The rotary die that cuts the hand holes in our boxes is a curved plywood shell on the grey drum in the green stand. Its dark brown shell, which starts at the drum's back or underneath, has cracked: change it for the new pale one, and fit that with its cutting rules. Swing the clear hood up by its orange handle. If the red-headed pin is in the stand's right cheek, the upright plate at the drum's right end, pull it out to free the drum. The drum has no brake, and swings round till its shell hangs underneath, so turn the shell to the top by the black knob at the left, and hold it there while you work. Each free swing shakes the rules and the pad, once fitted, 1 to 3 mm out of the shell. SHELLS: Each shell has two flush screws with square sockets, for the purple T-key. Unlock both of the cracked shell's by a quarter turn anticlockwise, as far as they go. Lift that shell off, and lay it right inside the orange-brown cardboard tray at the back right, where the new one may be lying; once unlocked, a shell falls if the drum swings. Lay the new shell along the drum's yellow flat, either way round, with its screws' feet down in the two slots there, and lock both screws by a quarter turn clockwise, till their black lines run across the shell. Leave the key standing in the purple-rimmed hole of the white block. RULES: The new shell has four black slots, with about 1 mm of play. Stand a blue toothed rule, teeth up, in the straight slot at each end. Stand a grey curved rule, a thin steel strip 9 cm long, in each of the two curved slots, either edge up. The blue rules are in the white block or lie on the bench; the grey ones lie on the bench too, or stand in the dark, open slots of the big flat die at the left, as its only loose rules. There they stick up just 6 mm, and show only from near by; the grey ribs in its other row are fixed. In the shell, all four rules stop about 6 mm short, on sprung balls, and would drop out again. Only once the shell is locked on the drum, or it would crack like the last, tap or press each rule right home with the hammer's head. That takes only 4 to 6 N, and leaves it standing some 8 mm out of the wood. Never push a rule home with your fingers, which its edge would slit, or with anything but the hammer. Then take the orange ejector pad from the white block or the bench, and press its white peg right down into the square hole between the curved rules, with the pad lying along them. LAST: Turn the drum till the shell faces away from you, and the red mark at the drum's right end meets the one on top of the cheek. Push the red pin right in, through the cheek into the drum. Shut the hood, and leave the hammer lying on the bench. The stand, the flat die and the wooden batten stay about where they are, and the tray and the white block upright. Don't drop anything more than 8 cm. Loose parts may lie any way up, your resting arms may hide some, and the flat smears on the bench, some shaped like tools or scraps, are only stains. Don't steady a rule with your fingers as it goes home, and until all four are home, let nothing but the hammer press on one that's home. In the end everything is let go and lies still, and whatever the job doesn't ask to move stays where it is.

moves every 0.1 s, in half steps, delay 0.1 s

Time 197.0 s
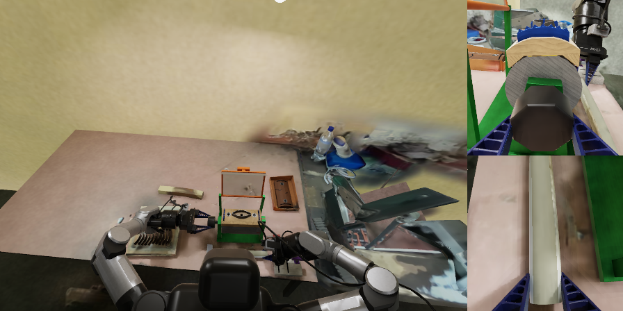C545 R541767346436577507503494600030e614679290 L482744375600500498498490401054e396700328

R498502459500504500490
R497500474498502499514
R497500487498500499514
R499500497500500500512
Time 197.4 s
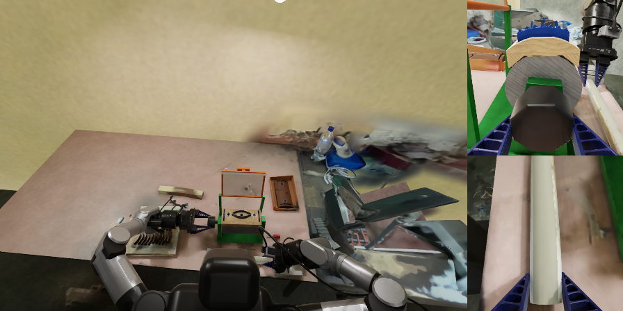C545 R541767340436577508505494600036e616680284 L482744375600500498498490401054e396700328

hold
hold
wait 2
R487478500
R475454501
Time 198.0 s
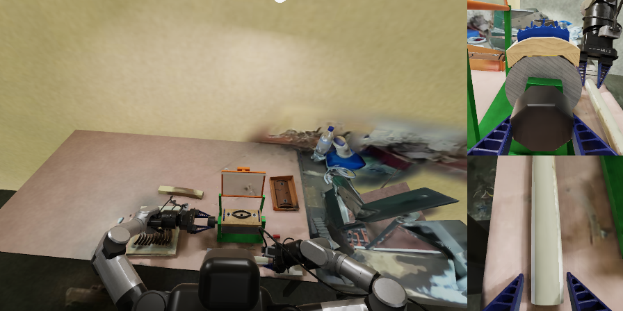C545 R540766340436577508506495600043e616680285 L482744375600500498498490401054e396700328

R451462505500500500500
R435484506497500501500
R429494503
R430492506498500499500
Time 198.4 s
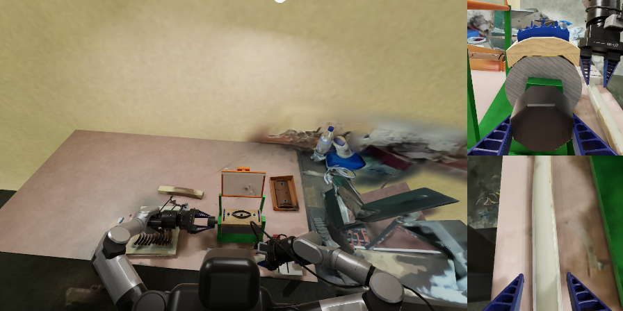C545 R530761340436577507507496600043e614678290 L482744375600500498498490401054e396700328

R431492504
R437492502498500499500
R460496500
R468496502500498500506
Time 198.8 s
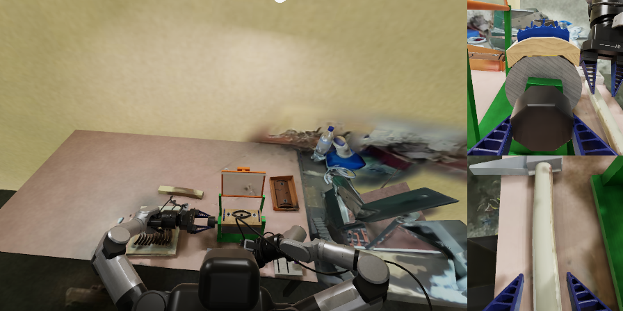C545 R517759341437577507508498600043e609675301 L482744375600500498498490401054e396700328

R467496504499500502506
R467496504
R473498505
R479498503
